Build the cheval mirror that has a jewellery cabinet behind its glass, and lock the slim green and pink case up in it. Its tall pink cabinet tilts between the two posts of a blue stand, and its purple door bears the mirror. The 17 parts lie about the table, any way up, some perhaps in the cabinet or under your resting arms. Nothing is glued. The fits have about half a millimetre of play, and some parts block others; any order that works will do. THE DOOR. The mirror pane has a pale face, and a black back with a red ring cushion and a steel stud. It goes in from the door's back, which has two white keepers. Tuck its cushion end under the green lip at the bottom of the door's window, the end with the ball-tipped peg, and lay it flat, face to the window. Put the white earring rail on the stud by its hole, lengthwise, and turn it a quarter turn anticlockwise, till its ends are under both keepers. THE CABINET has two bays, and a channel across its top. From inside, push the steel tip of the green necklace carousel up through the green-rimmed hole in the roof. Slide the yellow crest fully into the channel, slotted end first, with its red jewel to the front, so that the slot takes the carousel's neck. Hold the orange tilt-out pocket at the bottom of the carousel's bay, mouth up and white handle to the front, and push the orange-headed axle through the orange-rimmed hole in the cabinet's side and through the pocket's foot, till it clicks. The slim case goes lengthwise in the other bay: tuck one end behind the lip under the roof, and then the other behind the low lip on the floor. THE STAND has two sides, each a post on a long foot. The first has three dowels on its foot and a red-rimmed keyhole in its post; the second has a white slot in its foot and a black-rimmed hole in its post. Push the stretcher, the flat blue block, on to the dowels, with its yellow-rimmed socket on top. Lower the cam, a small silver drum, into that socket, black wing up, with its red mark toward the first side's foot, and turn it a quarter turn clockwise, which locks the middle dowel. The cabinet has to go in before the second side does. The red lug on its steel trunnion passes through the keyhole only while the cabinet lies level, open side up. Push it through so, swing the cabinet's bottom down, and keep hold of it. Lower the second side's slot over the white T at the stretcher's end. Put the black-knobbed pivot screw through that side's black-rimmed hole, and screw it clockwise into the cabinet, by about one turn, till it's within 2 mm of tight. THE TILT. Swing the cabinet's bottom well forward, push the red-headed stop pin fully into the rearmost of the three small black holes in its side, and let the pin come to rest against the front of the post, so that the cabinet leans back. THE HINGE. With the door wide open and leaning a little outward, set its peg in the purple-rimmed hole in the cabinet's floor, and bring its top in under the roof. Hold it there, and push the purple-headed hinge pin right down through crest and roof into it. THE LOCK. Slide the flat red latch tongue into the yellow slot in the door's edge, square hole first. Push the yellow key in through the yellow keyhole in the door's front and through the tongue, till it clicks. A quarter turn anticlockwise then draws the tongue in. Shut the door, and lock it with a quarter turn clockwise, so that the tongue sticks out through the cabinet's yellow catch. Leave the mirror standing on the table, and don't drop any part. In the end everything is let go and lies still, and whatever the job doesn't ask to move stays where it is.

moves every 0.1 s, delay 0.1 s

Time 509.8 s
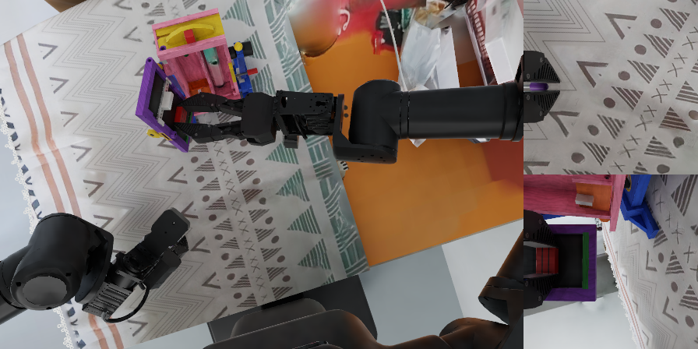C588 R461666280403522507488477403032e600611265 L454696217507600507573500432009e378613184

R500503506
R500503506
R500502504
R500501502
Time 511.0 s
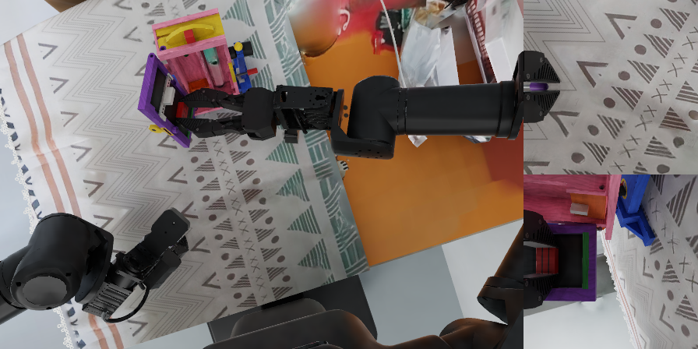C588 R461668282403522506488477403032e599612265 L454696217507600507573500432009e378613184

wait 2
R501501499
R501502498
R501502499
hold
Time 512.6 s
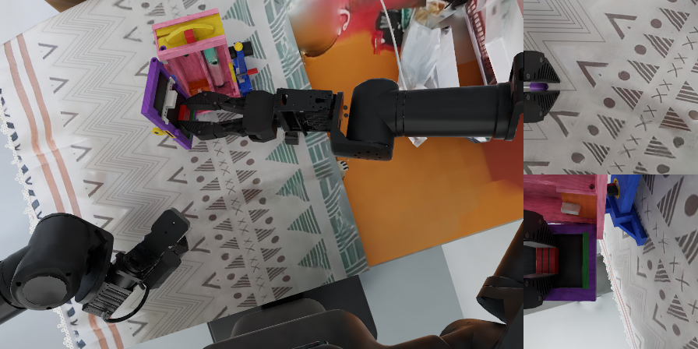C588 R461671281403523506489477403032e599613264 L454696217507600507573500432009e378613184

hold
R502501500498501503490
R503500501497502506490
R505501502497502506490
R505501502496502506490
R503501502497502504490
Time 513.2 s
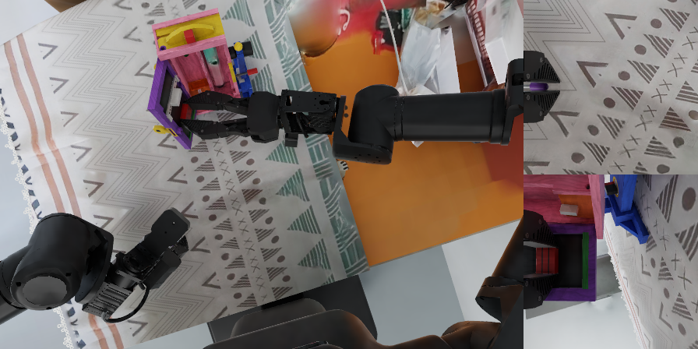C588 R463670282401514508488472405032e599616263 L454696217507600507573500432009e378613184

hold
hold
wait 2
L486486509504499497491
L472472519508498493491
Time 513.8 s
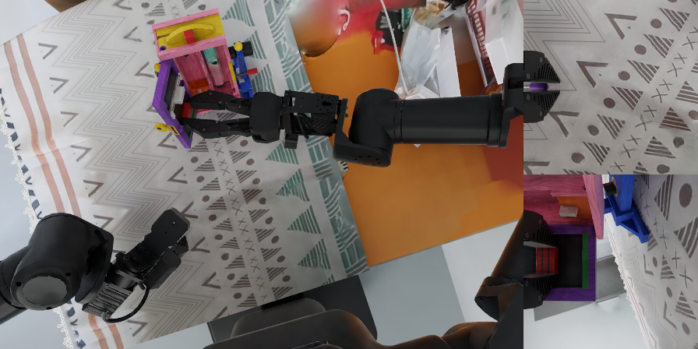C588 R463670282401513509488471405032e599617263 L452694218509599508573499432009e377611179

L468463531511496491491
L473462533511496490491
L481462537512496489491
L487463539512496489491
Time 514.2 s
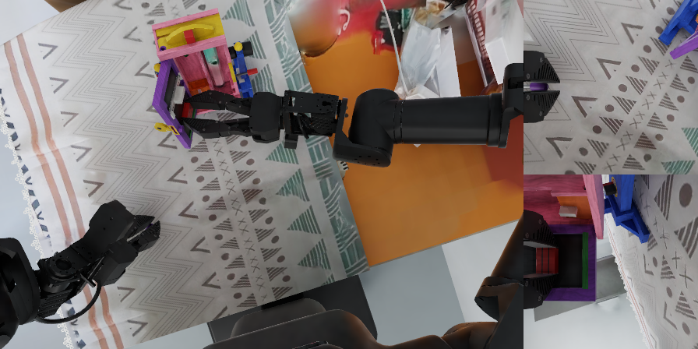C588 R463670282401513509488471405032e599617263 L442679231524594524576497436009e375601161

L492464540511496488491
L494464541511495487491
L496465542512495487491
L498466542512495488491
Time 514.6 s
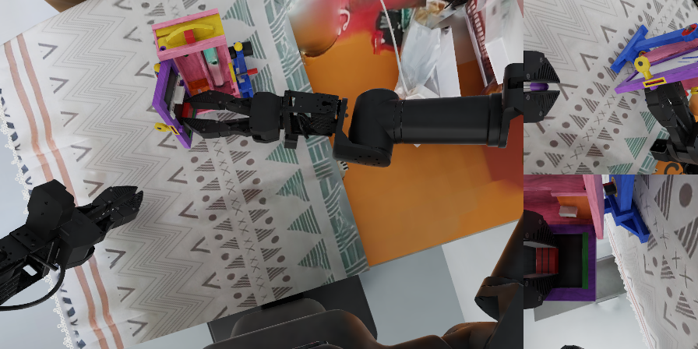C588 R463670282401513509488471405032e599617263 L440664248539583540579493439009e376597153

L500467541511495488491
L502468541510496487491
L505469542510496487491
L507469542511495487491
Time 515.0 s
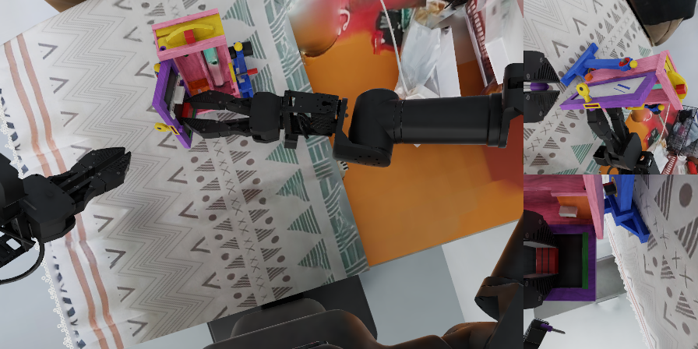C588 R463670282401513509488471405032e599617263 L442650266550567555581487442009e375598154

L508471543511494488491
L509474542510494488491
L510479537508495490491
L509484531507495492491
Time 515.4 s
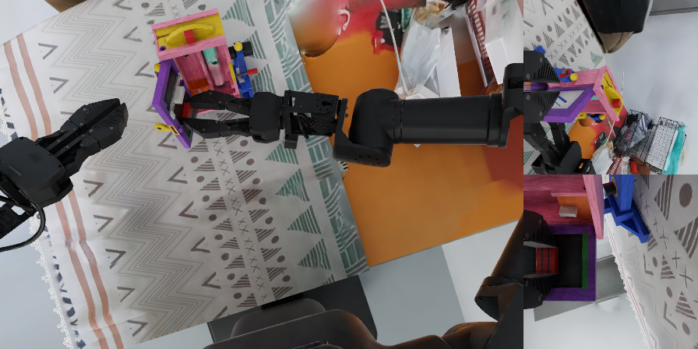C588 R463670282401513509488471405032e599617263 L445638283555548568583483446009e375601161

L509485528507496493491
L512488528506496494491
L515489529506496494491e503520524
L516491525505496494491e504521522
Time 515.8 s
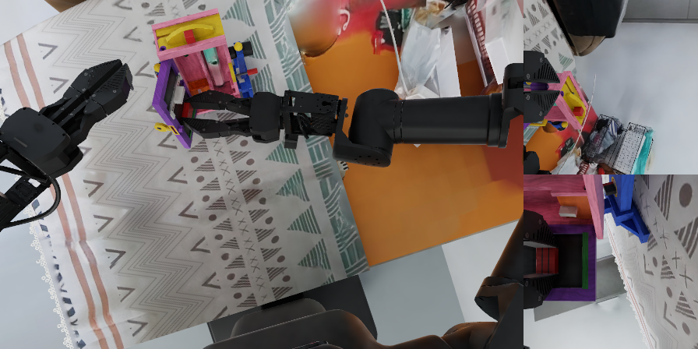C588 R463670282401513509488471405032e599617263 L451631295554536576584481449009e375605169

L508495516503497496491
L508497512502498497491
L508496514503498498491
L510497512502498498491
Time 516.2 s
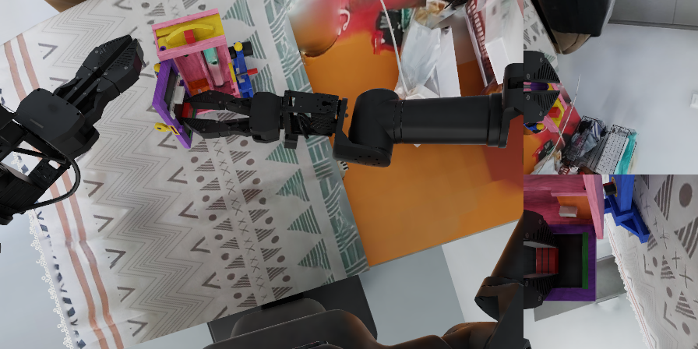C588 R463670282401513509488471405032e599617263 L455628302553529579584479451009e376610176

L507499510501498498491
L506500508501499498491
L504501507
L504501505501499499491
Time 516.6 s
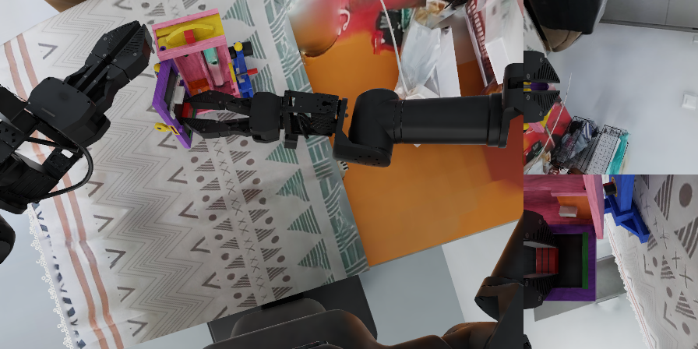C588 R463670282401513509488471405032e599617263 L458627305553527581585478452009e377613180

L503501505
L503502505501499499491
L503501505
L503502503
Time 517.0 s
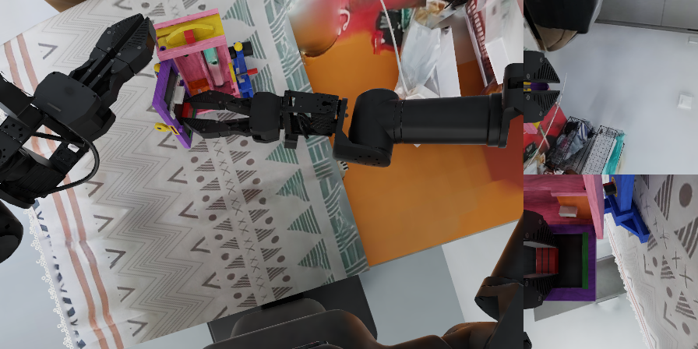C588 R463670282401513509488471405032e599617263 L459627307552524582585478452009e378614182

L501502502
L499502501
hold
hold
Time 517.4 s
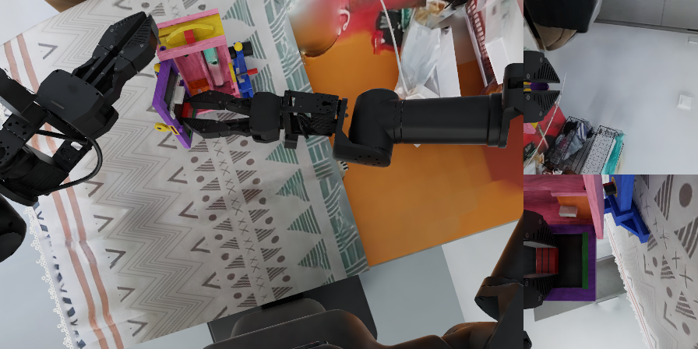C588 R463670282401513509488471405032e599617263 L460627308552524582585478452009e378614183

hold
R500501499
R500501499500499499490
hold
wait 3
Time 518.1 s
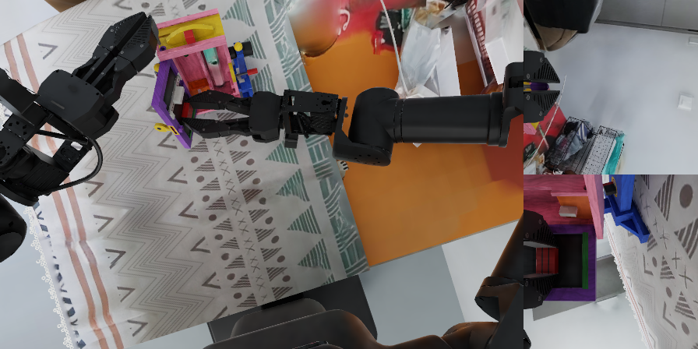C588 R463670282401513508488471405032e599617263 L459627308552525582585478452009e378614182

L500502499501499499491
L500503498
L502506496502499498491
L502505497503499498491
L502506497
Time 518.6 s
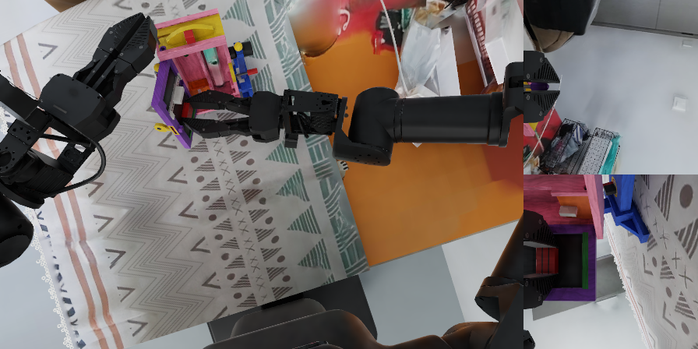C588 R463670282401513508488471405032e599617263 L459628307551521584586478453009e378615181

L501502499
L501499499
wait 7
L501500500
L501500500500501500491
hold
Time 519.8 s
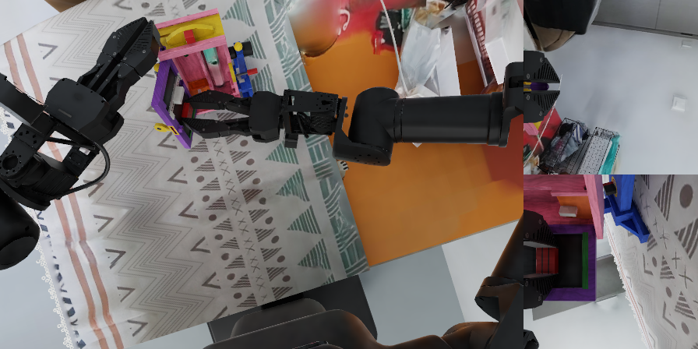C588 R463670282401513508488471405032e599617263 L460629307552520583585477453009e378616181

hold
hold
hold
L501502500
L501504499
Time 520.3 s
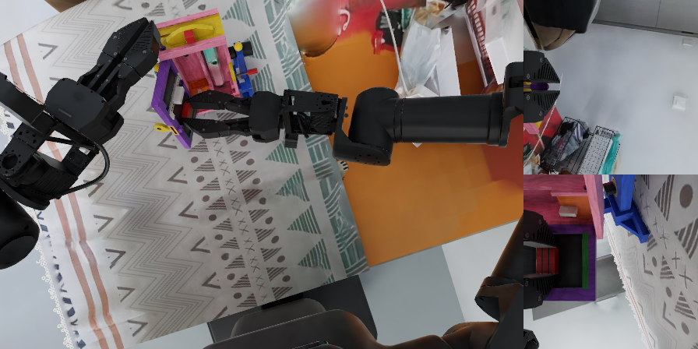C588 R463670282401513508488471405032e599617263 L460629307552520583585478453009e378616181

L501506499
L501507498
L501507498
L501509498
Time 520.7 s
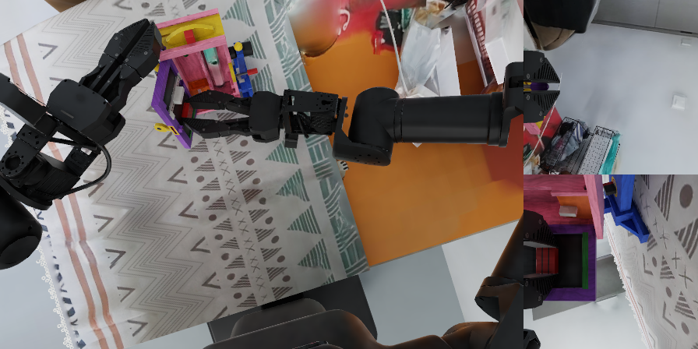C588 R463670282401513508488471405032e599617263 L460630307552519583585478452009e378617181

L501508498
L501508498
L501508498
L501508498
L501508498
L501508498
L501507498
L501507498
L500507499
L500507499
L501507499
L501507499
L500507499
L500507499
L501507499
L500508497497500501491
L500508495496501502491
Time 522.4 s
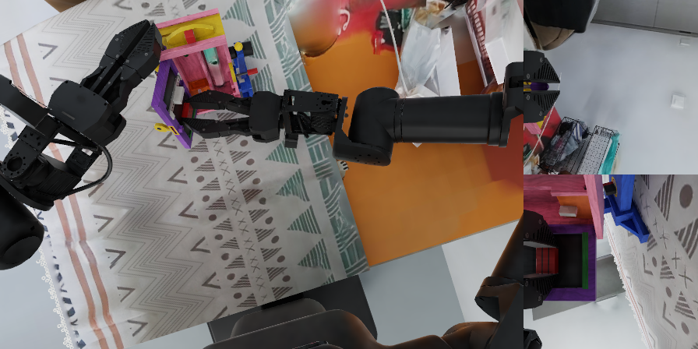C588 R463670282401513508488471405032e599617263 L460631306552521583585478453009e378617180

L499504497
L499498500
hold
hold
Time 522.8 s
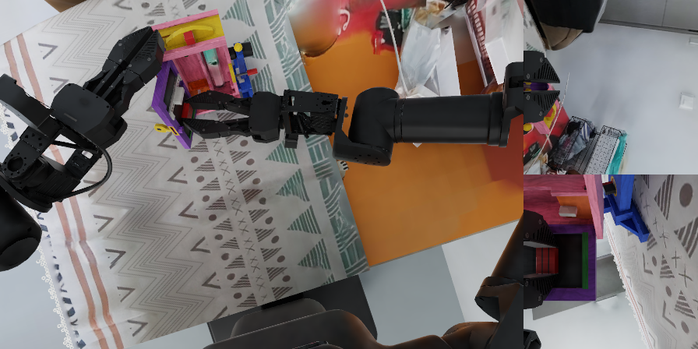C588 R463670282401513508488471405032e599617263 L460633305552523582585478452009e378616180

L499498500
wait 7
L500501500
L500503499501499499491
L500505498
L501508497
L501511497
L502513497
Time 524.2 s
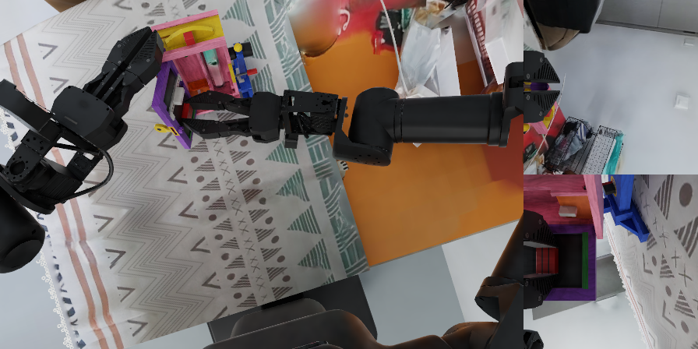C588 R463670282401513508488471405032e599617263 L460633305552521583585478453009e378617179

L502513496
L502513497
L501512497
L502512497
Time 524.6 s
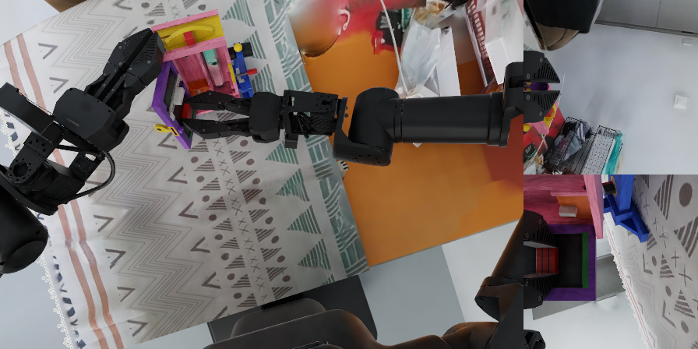C588 R463670282401513508489471405032e599617263 L460633304552520583585478453009e378617179

L502512497
L502512497
L501512497
L501512497
L502512497
L502512497
L502512497
L501512497
L501511497
L502511497
L501509498499500501491
L501506499
L501503500
L500500500499500500491
L500500500500500500514
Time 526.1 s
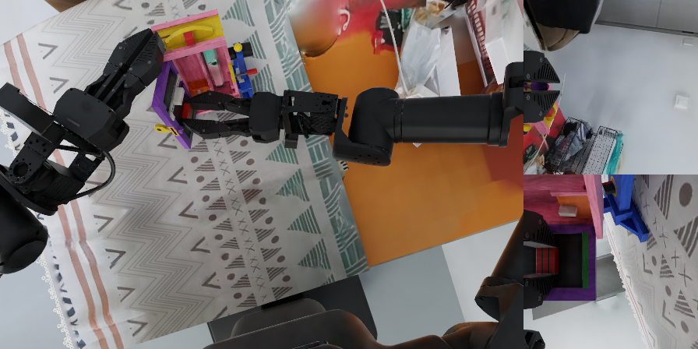C588 R463670282401513508489471405032e599617263 L460633305551520583585478453009e378617179

L500501500500500500510
L501501500500500500508
L502501500
hold
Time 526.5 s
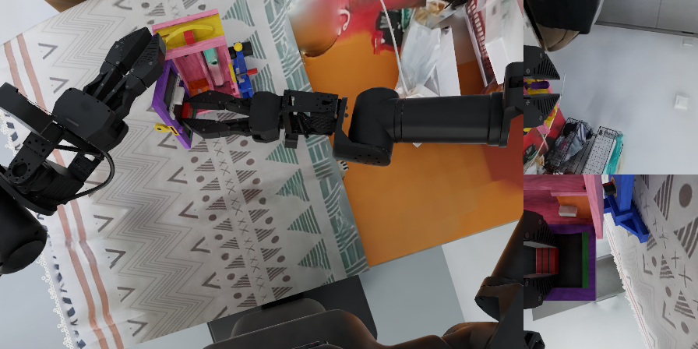C588 R463670282401514508488471405032e599617263 L460633305551520583585479453018e378617179

hold
hold
hold
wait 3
L500501500500500500481
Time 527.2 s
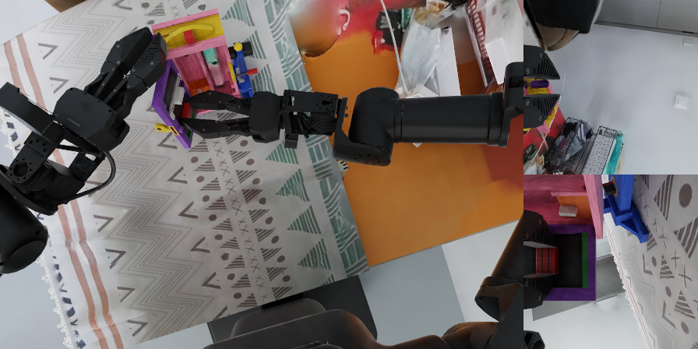C588 R463670282401514508488471405032e599617263 L460633305551520583585479453018e378617179

L500501500500500500481
L500501500500500499488
L500500499500501499491
L501500499499501500491
